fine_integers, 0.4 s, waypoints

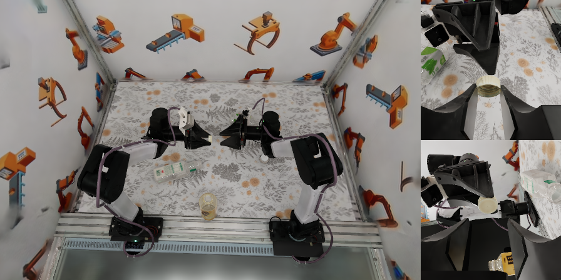R 317 -22 160, 10 99 -7, -19 -6 -98, 52. L 308 37 164, 4 -100 -6, -100 -4 5, 29. Camera -135 6 942, 49 2 -87, 3 -100 -1
31745,-2189,16034,-16302,2287,633,5161,30785,3676,16437,13009,-11948,11730,2900

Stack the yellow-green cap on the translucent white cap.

31434,-335,17787,-15829,318,159,5222,31005,4155,17975,12220,-12018,11970,2362
